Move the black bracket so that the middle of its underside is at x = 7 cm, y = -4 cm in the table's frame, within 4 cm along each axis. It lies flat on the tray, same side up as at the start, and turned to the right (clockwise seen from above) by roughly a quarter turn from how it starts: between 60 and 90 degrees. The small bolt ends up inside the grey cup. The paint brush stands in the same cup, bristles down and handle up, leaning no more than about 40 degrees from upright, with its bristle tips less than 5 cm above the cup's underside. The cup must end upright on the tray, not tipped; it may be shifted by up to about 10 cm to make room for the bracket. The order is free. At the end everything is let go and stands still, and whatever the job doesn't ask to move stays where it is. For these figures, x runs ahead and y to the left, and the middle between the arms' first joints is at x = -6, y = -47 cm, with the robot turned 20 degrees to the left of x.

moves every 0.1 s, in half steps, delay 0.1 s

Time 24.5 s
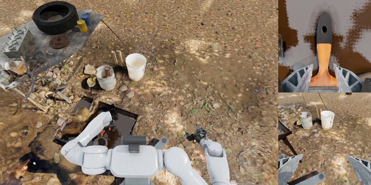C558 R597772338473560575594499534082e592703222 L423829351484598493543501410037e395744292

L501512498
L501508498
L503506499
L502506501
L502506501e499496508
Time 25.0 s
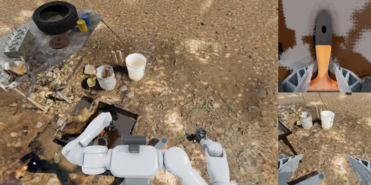C558 R597772338473560575594499534082e592703222 L423831351484598493543500410037e396745292

L501506498e497496507
L496506500
L498506499
L501508498
L503508499
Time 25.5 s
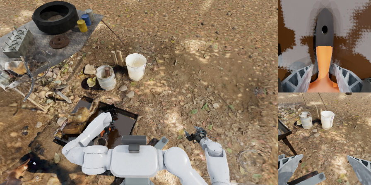C558 R597772338473560575594499534082e592703222 L423832351484598493543501410037e396744292

L500500500
L500500500
hold
hold
L501502498500500500464
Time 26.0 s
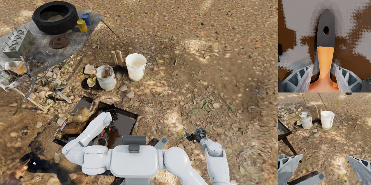C558 R597772338473560575594499534082e592703222 L423832351484599493543501410036e396745293

L501502498500500500464
L501500498500500500478
L501500498500500500483
L501500498500500500483
L501500498500500500483
L501480498
L501460498
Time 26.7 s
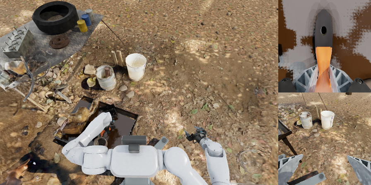C558 R597772338473560575594499534082e592703222 L423832351484599493543500410018e396744293

L498468506
L498486510
L498498506
L497498503
L498498504
L498496504
L498498504
L498498504
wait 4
L497458503506500487490
L496418505513498475490
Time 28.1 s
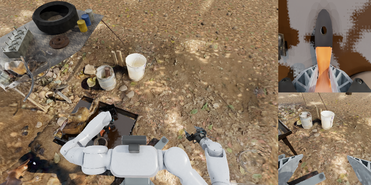C558 R597772338473560575594499534082e592703222 L423828351484599493543501410018e395743292

L483400508517498470490
L484406502516498468490
L481410498518498469490
L481414494517498470490e464440432
L486422483515498470490e474444428
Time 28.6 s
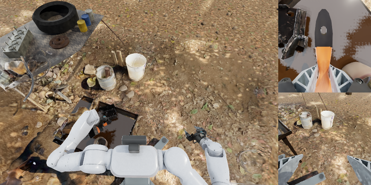C558 R597772338473560575594499534082e592703222 L422805353512599507545500411018e385733278

L488426477515498471490
L495434465515498471490
L504438460516496468490
L512446451515496465490
L516452448516496468490e543510405
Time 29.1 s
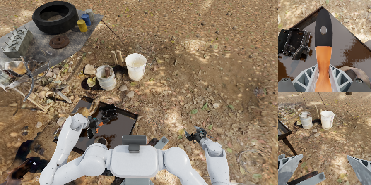C558 R597772338473560575594499534082e592703222 L422784346541588522546501411018e386728256

L522460444516496468490e544498408
L521470446515496471490
L514484462509496480490
L515488470508498482490e523488458
L517488470508500482490e520480459
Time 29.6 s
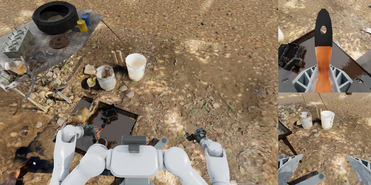C558 R597772338473560575594499534082e592703222 L426776336560572534548501412018e396730238

L514494467506498485490
L513494475506498487490
L512494481506498485490e513484475
L511496485506498487490e504478480
L507504483502500490490
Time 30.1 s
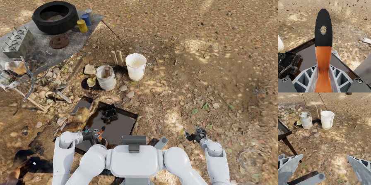C558 R597772338473560575594499534082e592703222 L430773330569562539548501412018e401728230

L507500488504500491490
L509500489504498491490
L509500489505498489490e504482486
L509500489505500489490e498478490
L505504489
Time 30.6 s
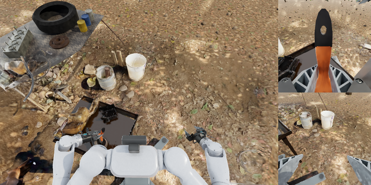C558 R597772338473560575594499534082e592703222 L432773328573554542549501413018e403725227

L504502495
L503500497
L503500497
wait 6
L498518499
L496538498
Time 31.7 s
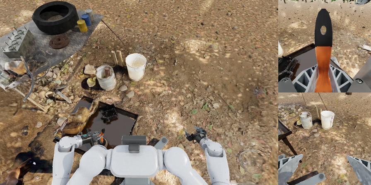C558 R597772338473560575594499534082e592703222 L432774327574553542549501413018e402724227

L494548498
L496548498
L494548499e489502510
L494548499e488502512
L494548498
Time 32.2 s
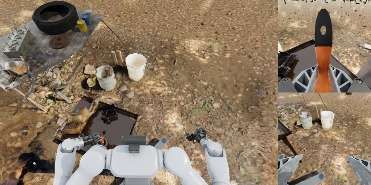C558 R597772338473560575594499534082e592703222 L431785326574552542549501413018e402726228

L494548498
L494542498
L496538498
L496530500
L496524500
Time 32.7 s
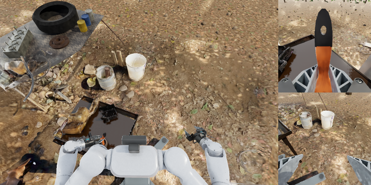C558 R597772338473560575594499534082e592703222 L430795326574553542549500413018e401728231

L497514501499500502528
L499506502499500502528
L497502501499500502523
L497502501500500500505
hold
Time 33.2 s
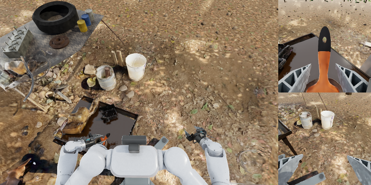C558 R597772338473560575594499534082e592703222 L430798326574553542549500413044e401729231

hold
hold
L470472483499500502500
L441446466498500504500
L440462492491502520500
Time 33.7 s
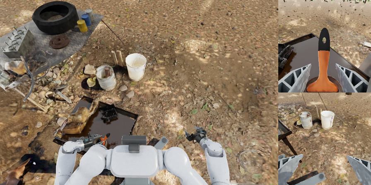C558 R597772338473560575594499534082e592703222 L428796325574553541549500413045e401728231

L462488523484502532500
L481496555488506534494
L484502567488506532494
L492500553492506523500
L501506553493506521500
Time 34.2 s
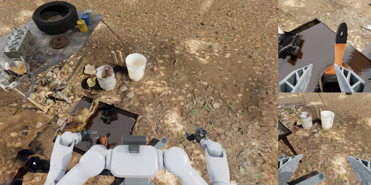C558 R597772338473560575594499534082e592703222 L418792331560573533547501412040e392722237

L502516562490504524500
L506514566492506523500
L512518564492506523494
L516524564492506525494
L520524565492506525500
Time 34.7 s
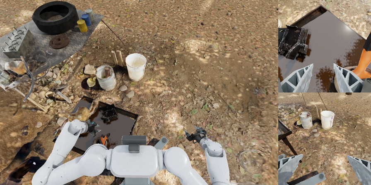C558 R597772338473560575594499534082e592703222 L419797347543587525544504410036e381718257

L510516542495504515500
L506512531496504514500e491480561
L509514526495502511500e501512542
L517514547497504516500
L528522562496504520500
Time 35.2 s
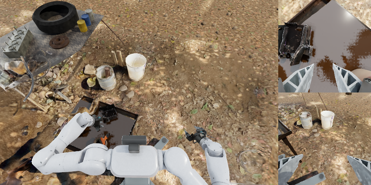C558 R597772338473560575594499534082e592703222 L422801355532593519540504409034e377713275

L534514552498502510500
L535512554500502511495
L527524553496502520495
L540524559494504519500
L531516544496504514500
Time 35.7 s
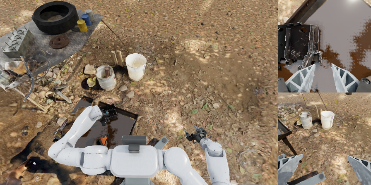C558 R597772338473560575594499534082e592703222 L427808368514598513537507407030e385730290

L523512538498504510500
L515512531497502512500
L516510529498502510500
L516508524499502508500
L511508520497500507500
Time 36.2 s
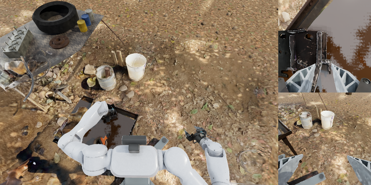C558 R597772338473560575594499534082e592703222 L431811376504599510534509406030e392735303

L511506516
L507506514498502504500
L504506511500502504500
L507504509500502504500
L507504509498500504500
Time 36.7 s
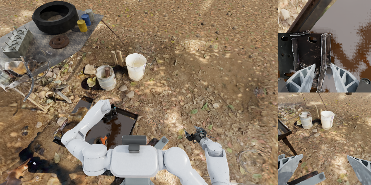C558 R597772338473560575594499534082e592703222 L433813379499600509533509406030e396736308

L507504509
L504502506
hold
hold
hold
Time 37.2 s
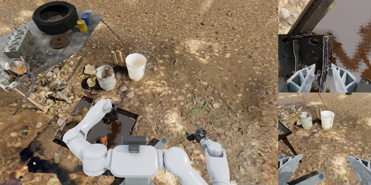C558 R597772338473560575594499534082e592703222 L433813381498600509533509406030e397736309

L498522499
L493544497
L493552495499498502494
L496546498497498501494
L502532501
L500526500
